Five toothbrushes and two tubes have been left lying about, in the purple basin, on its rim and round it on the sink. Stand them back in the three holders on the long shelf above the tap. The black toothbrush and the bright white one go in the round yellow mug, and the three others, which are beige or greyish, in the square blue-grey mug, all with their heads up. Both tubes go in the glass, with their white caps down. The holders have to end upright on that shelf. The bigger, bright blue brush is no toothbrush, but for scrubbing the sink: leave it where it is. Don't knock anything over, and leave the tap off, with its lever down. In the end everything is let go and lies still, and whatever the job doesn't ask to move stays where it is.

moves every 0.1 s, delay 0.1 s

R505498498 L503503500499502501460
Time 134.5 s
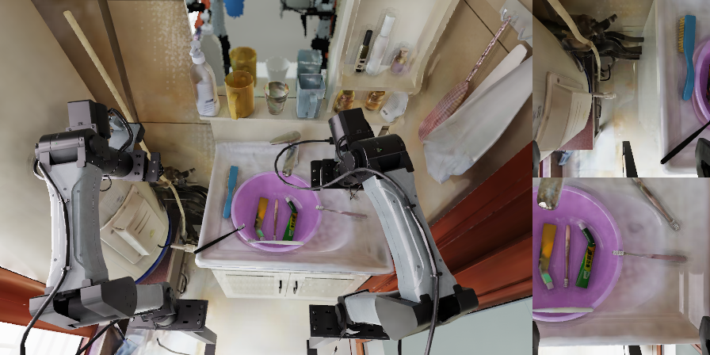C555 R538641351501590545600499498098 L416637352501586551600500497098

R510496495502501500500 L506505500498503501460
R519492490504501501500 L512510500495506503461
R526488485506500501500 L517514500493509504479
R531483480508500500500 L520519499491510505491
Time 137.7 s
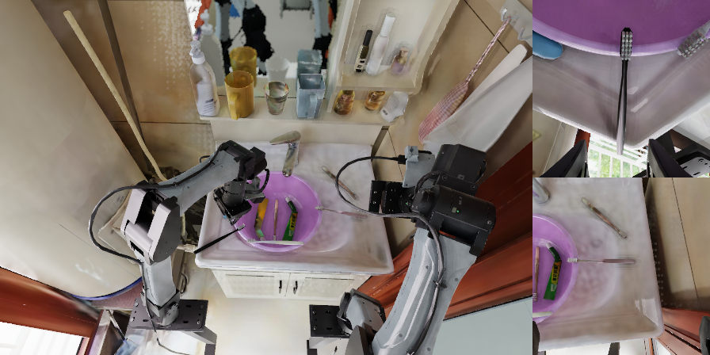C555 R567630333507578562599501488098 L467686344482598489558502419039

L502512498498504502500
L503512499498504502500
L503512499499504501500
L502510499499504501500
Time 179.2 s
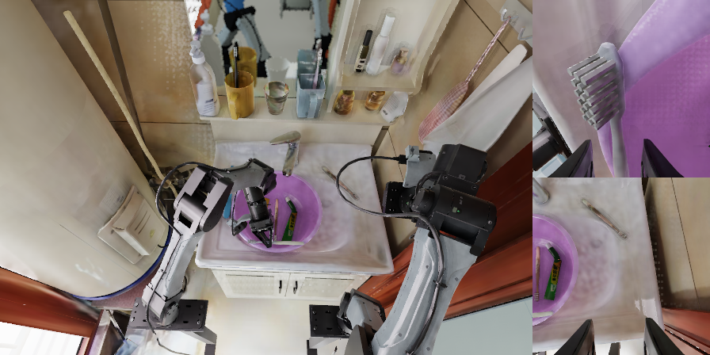C555 R567630333507578562599502487032 L495710334524568431507570571032

L499495498
L500496499
L500496501
L500497501
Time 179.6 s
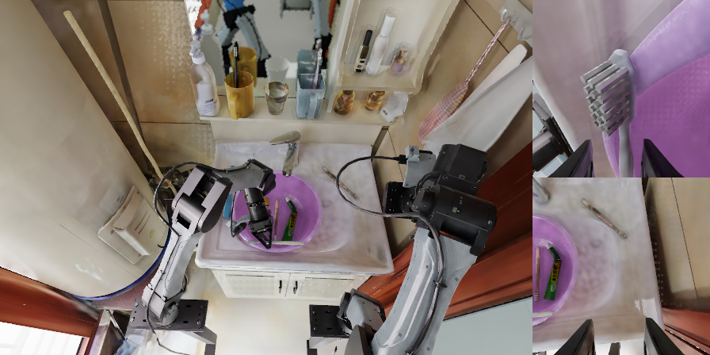C555 R567630333507578562599502487032 L495710334525568431507570571032

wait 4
L500502501
L501505502
L501505502
L501504501
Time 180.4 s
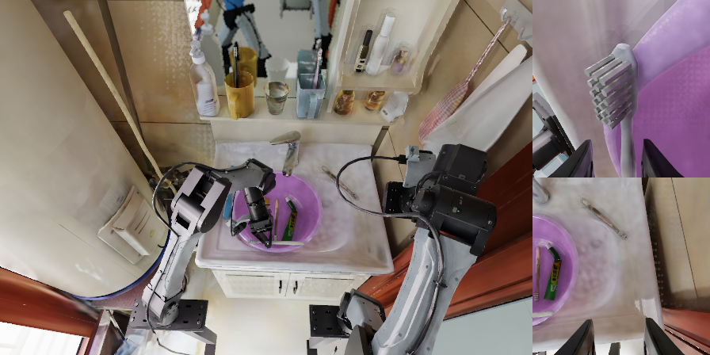C555 R567630333507578562599502487032 L495709334525569432508569572032

L500504501
L500504501
L500504501500500500476
L500504501499500500475
L500504500499500500489
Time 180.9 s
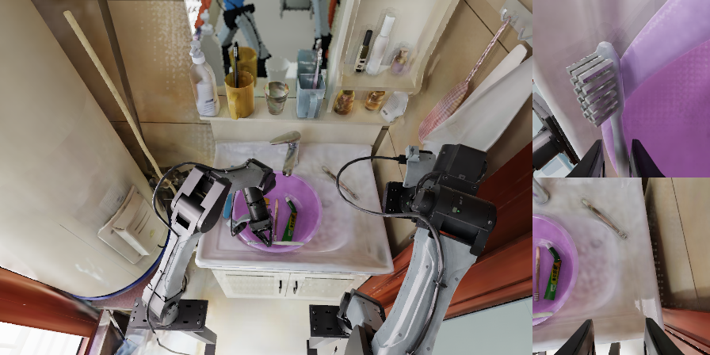C555 R567630333507578562599502487032 L495710334526569432508569572014

L500504500
L499504500
L499503500
L499498502
L500493503
L500483506500500501492
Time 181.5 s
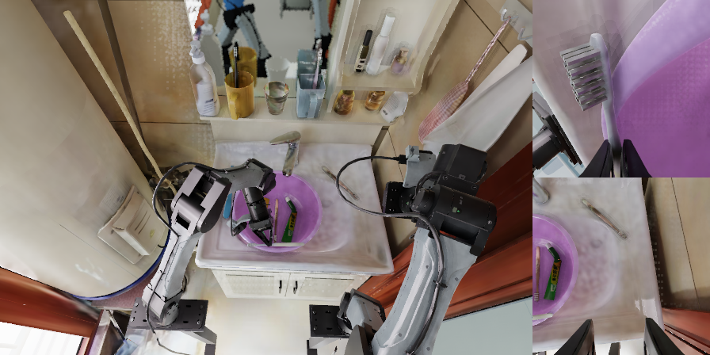C555 R567630333507578562599502487032 L495709334526568432508569572009

L502475510500500500492
L500468514505502499493
L498464518511504499493
L494464521517507500493
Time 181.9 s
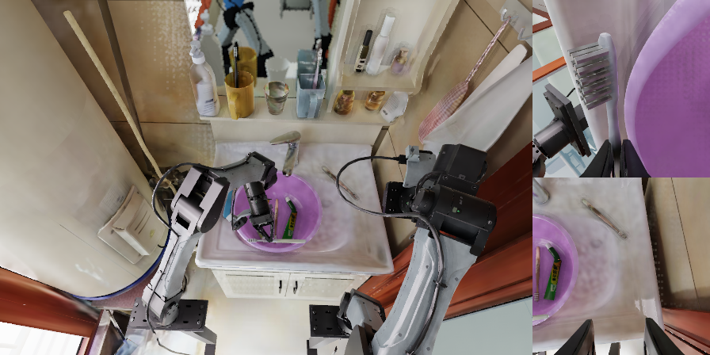C555 R567630333507578562599502487032 L496703335524567430508570571008

L492461523523510500493
L490461523526512499493
L488462521528513500493
L487465520528513502493
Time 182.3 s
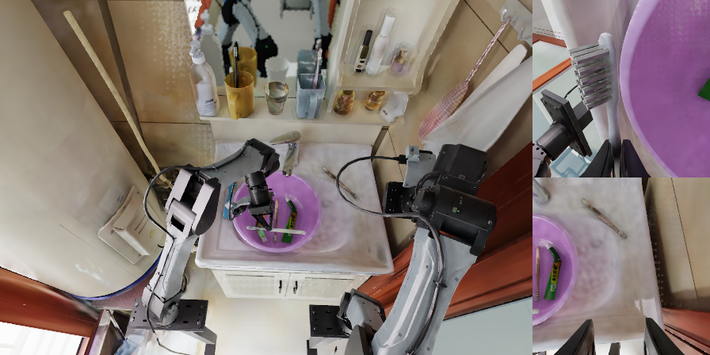C555 R567630333507578562599502487032 L494693341520579442515556581008

L487465520528514503493
L488464520528514503493
L487463520528515503493
L486462520528515503493
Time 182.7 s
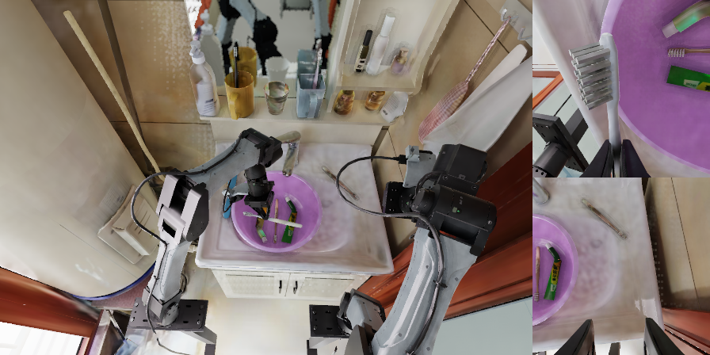C555 R567630333507578562599502487032 L492684346513591461525535590008

L486461520528515504493
L487459521529514504493
L487458522529514504493
L487456522529514504493
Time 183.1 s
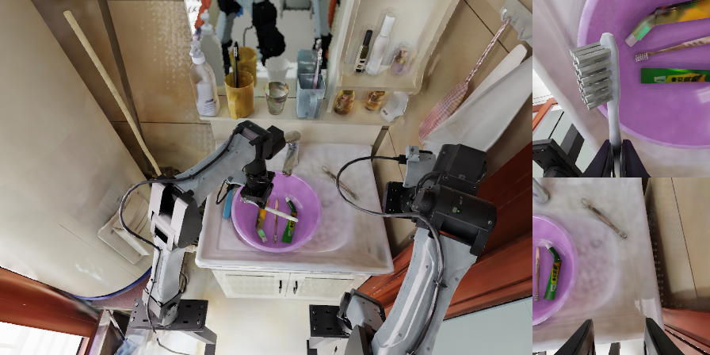C555 R567630333507578562599502487032 L490675350507598482538515591008

L488455523529514504493
L489453524530514504493
L489452524530514505493
L489450524530514505493
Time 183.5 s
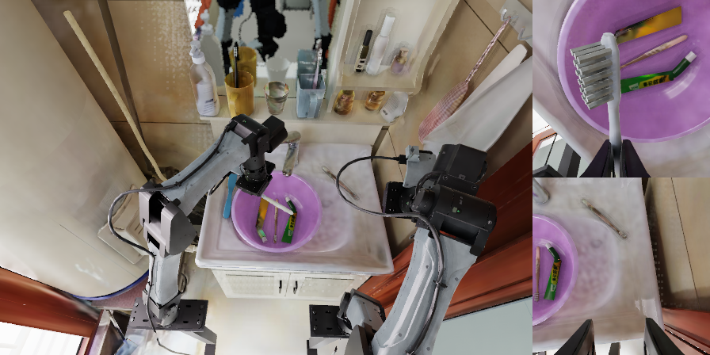C555 R567630333507578562599502487032 L488666355503600504550495586008

L490448524530514505493
L490446525530514505493
L490444524530513506493
L490442523530513506493
